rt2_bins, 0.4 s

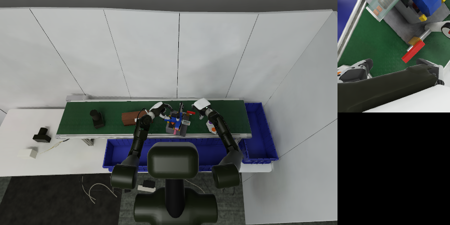R 506 -170 113, 5 16 -99, 86 50 12, 76, tips -8 101 176, -8 195 179, -15 118 112, -34 121 109, -54 124 107. L 477 15 158, -20 -82 -53, 97 -23 0, 49, tips 6 118 171, 9 187 173, 20 125 109, 38 127 108, 58 129 106. Camera -161 9 1270, 51 2 -86, -1 -100 -2

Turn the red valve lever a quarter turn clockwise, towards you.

0 138 124 124 114 125 134 74 128 128 128 128 128 128 128 128 128 128 128 128 128 128 128 128 127 128 128 128 128 141 128 128 128 128 128 128 128 128 128 128 128 128 128 128 128
